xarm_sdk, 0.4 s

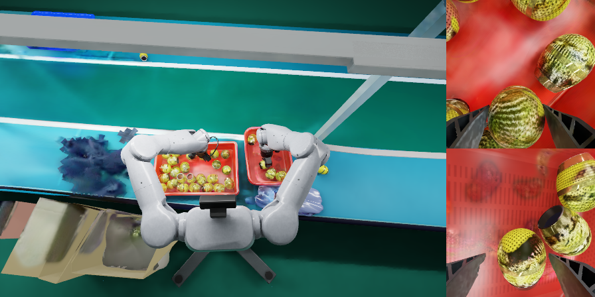R 348 -268 53, -28 -10 -95, -96 -7 29, 66. L 398 93 63, 1 0 -100, 77 64 0, 54. Camera -14 -18 1310, 34 0 -94, -3 -100 -1
right.set_servo_cartesian([348.0, -267.9, 52.9, 163.1, -4.4, -84.7])
right.set_gripper_position(681)
left.set_servo_cartesian([398.1, 92.6, 62.6, 179.8, 0.3, 129.5])
left.set_gripper_position(555)

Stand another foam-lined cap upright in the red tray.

right.set_servo_cartesian([339.4, -268.9, 34.0, 162.5, -3.9, -84.8])
right.set_gripper_position(273)
left.set_servo_cartesian([394.3, 93.7, 41.1, 180.0, 0.0, 129.9])
left.set_gripper_position(658)
